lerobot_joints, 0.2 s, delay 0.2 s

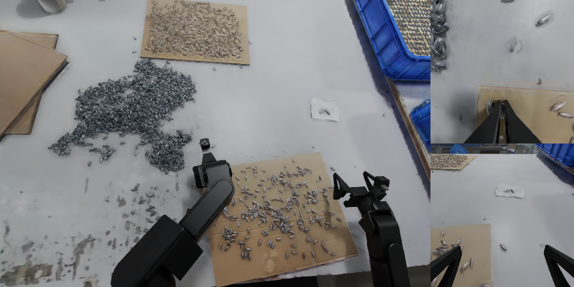R joints 4 5 -2 -106 -5 0 33, 444 -234 92, 94 0 -35, 0 -100 1, 99. L joints 41 -29 -60 84 54 55 -68, 493 212 21, 26 5 -96, 18 -98 0, 5. Camera 259 284 820, 39 -12 -91, -8 -99 10
{"right_j1.pos": 4.1, "right_j2.pos": 5.2, "right_j3.pos": -2.0, "right_j4.pos": -105.9, "right_j5.pos": -5.0, "right_j6.pos": 0.3, "right_j7.pos": 32.5, "right_grip.pos": 99, "left_j1.pos": 40.9, "left_j2.pos": -28.9, "left_j3.pos": -60.2, "left_j4.pos": 83.7, "left_j5.pos": 54.0, "left_j6.pos": 54.8, "left_j7.pos": -68.1, "left_grip.pos": 5}

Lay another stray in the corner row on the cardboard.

{"right_j1.pos": 4.3, "right_j2.pos": 5.3, "right_j3.pos": -2.1, "right_j4.pos": -105.7, "right_j5.pos": -5.1, "right_j6.pos": 0.4, "right_j7.pos": 32.2, "right_grip.pos": 99, "left_j1.pos": 40.9, "left_j2.pos": -28.9, "left_j3.pos": -60.1, "left_j4.pos": 83.9, "left_j5.pos": 53.9, "left_j6.pos": 55.1, "left_j7.pos": -67.2, "left_grip.pos": 20}
